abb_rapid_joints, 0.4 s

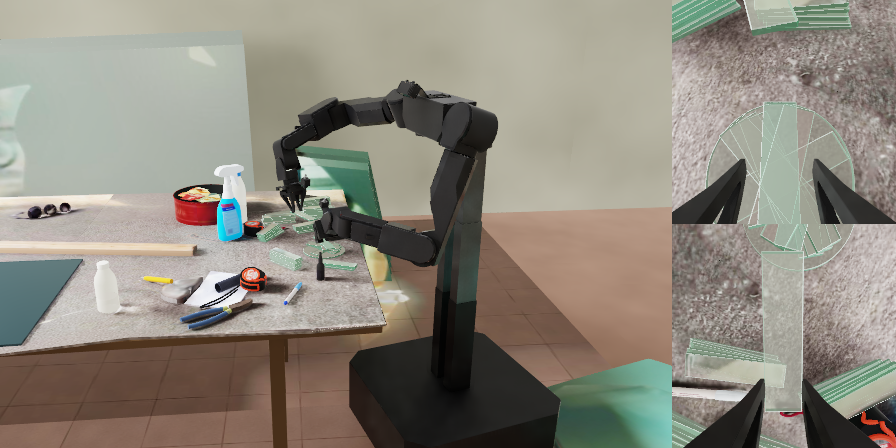R joints -64 61 83 -86 -12 72 4, 362 -337 99, -10 29 -95, 95 32 0, 28. L joints 20 -1 -46 84 20 -40 -54, 319 -153 44, 6 -70 -71, -100 -8 -1, 50. Camera 927 1698 809, -31 -89 -34, -94 33 0
T_ROB_R: MoveAbsJ [-64.4,61.4,83.4,-85.8,-11.9,71.9,3.8], vmax, fine, tool0;
T_ROB_R: g_MoveTo 28.4;
T_ROB_L: MoveAbsJ [20.1,-0.8,-45.7,83.7,20.3,-40.4,-53.9], vmax, fine, tool0;
T_ROB_L: g_MoveTo 50.4;

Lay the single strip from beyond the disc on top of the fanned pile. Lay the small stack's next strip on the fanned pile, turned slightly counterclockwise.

T_ROB_R: MoveAbsJ [-63.8,60.6,83.8,-87.9,-18.1,69.9,11.2], vmax, fine, tool0;
T_ROB_R: g_MoveTo 17.7;
T_ROB_L: MoveAbsJ [20.3,-0.7,-45.1,86.0,22.5,-40.1,-57.3], vmax, fine, tool0;
T_ROB_L: g_MoveTo 54.1;
